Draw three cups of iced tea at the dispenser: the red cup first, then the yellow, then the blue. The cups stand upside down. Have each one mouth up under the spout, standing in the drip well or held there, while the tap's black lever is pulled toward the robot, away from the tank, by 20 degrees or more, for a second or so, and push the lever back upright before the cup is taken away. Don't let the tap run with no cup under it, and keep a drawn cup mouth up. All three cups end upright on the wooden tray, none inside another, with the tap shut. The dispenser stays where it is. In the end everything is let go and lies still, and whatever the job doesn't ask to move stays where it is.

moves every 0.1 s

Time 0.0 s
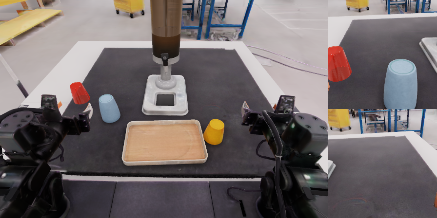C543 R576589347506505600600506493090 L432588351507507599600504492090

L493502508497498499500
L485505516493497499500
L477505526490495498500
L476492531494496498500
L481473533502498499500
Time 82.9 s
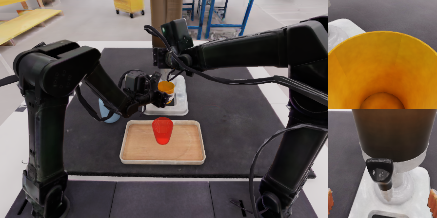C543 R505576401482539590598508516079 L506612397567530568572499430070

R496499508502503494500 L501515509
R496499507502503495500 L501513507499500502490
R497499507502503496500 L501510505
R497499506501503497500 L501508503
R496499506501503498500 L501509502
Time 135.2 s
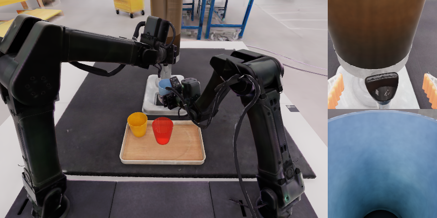C543 R504622404445529579582501557074 L501575411522538590598496478065

R500473476498498499500 L473496461500501502500
R502462477498496500500 L470500465501502502500
R505458472499491500490 L473498471503503501500
R507461465498485500490 L476495476504504500500
R507468466499483499504 L479492481504504500500
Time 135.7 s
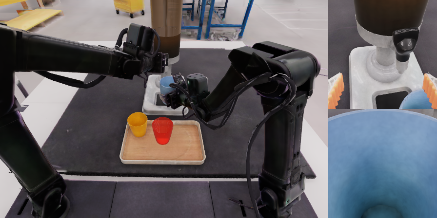C543 R506611394440530575578502562073 L491577399522539589597497477065

R511473465499481499500 L480492482505505500500
R513475462499479499500 L480494480505505500500
R511478461499478499500 L481496480504505500500
R510481457500476499500 L481496480504506500500
R510487453500474499500 L480495479505506500500
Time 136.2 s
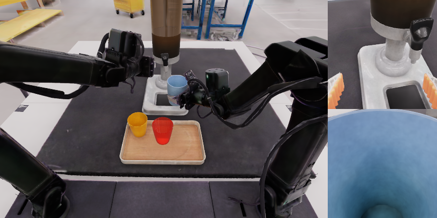C543 R513604383427530561565501576073 L483576394525535590597498475065

R509493455499476499500 L482497480504506500500
R509500454499476499500 L483497480504506500500
R509504453499475499500 L483496480504506500500
R510506454499476500500 L483498480504506501500
R510511455499476500500 L481499477504506501500
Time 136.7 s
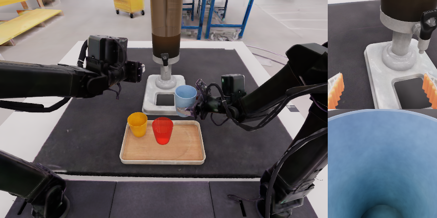C543 R520608370416532543546501589073 L474576388528532591596498471065

R508515455500476501500 L480499476504506501500
R505511462500480501500 L484501480503506501500
R502517469498484502500 L485500480504506501500
R500521475497488502500 L486501480503507501500
R500526478496490502500 L485504479503506501500
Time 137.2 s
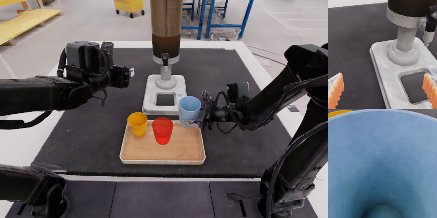C543 R522615361410533529531500595074 L466575381531528591595498469065

R500521483497492502500 L488502481503506501500
R499512490500494503500 L493503484502506501500
R499507493501495503500 L495504486501506502500
R499506493500496503500 L495504487501505502500
R499505493500496503500 L496506487501505502500
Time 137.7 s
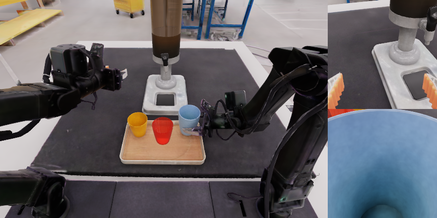C543 R522622360410534527528500596074 L462574378533525591594499466065

R499505493499496504500 L496507487500504502500
R499506493499496504500 L496507488500504502500
R499505493499496503500 L496506488500504501500
R499502493499496503500 L497508489499504501500
R499502492497497502500 L500509491499504502500
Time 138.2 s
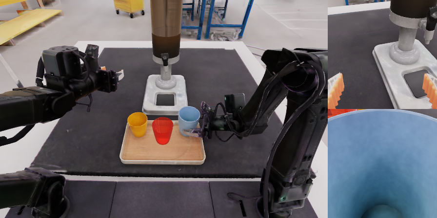C543 R522624360409532526527498596074 L460574376535524591594499465065

R499502492497497502500 L501509492499503502500
R500502492496498502500 L501509492499503502500
R500502492496498502500 L501509492499503502500
R500502492496498502500 L501508493499503502500
R500502492496498501500 L501505494
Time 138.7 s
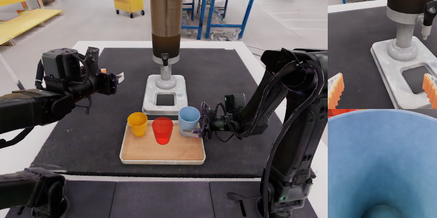C543 R522624359409531526527498596074 L460575375536524590593500463065

R500502493496498501500 L500503497
R500502494496498501500 L500503498
R500502496497499500500 L500504499
R500502497 L500503499
R500502498 L500502499
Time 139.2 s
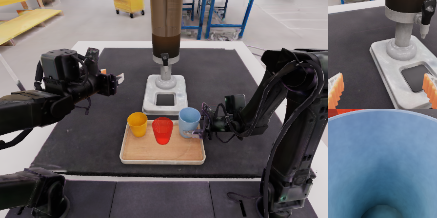C543 R522624358408531524525500597074 L460576374537524590592500462065

R500502499
hold
R500501500499500500518
R500501500499500500518
R500500501500500500512
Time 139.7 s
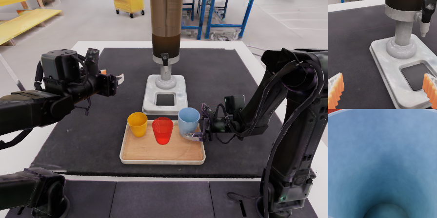C543 R522625357408532523525503597090 L460576374537525589592500462065

R500498502
R500498503
R500498503
R499498503
R499498503
R506495501503503500500
R513492500503506500500
R523489497504509500500
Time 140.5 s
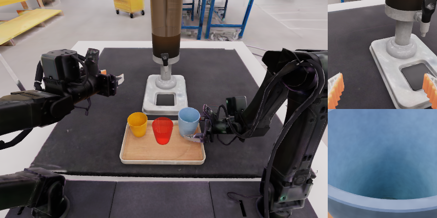C543 R524625356409532525527504596090 L460576374537525589592500462065

R528482497505512500500
R532472498508514500500
R535467497508515500500
R526453499506511500500
R514443498502507500500
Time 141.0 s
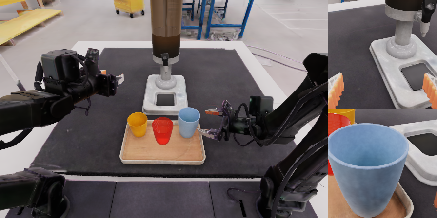C543 R537612356415528544544493590090 L460576374537525589592500462065

R503460495497502500500
R500483496493501501500
R499505495489501501500
R499507496491501501500
R500504498494501500500
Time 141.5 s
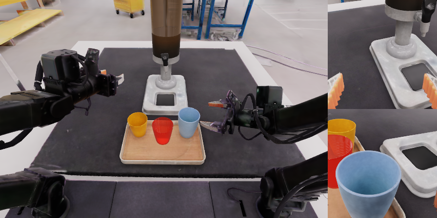C543 R538604354415528544544493589090 L460576374537525589592500462065

R500502500495501500500
R500500501497501500500
R501498503
R501497504
R501497503
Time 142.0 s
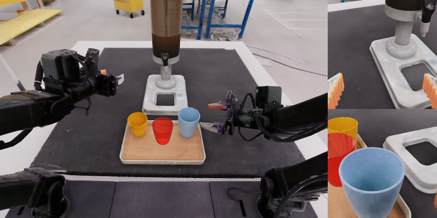C543 R537605354415529543545497589090 L460576374537525589592500462065

R501498503
R501498502
R501498502
R500499501
hold
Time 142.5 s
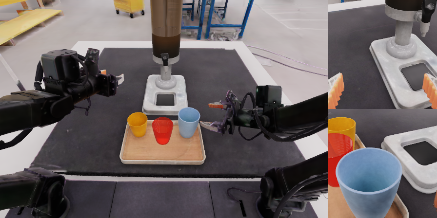C543 R538605355415530544545497589090 L460576374537525589592500462065

hold
hold
hold
hold
hold
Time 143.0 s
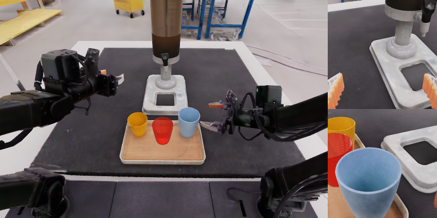C543 R538605355415530544546497589090 L460576374537525589592500462065

hold
hold
hold
hold
hold
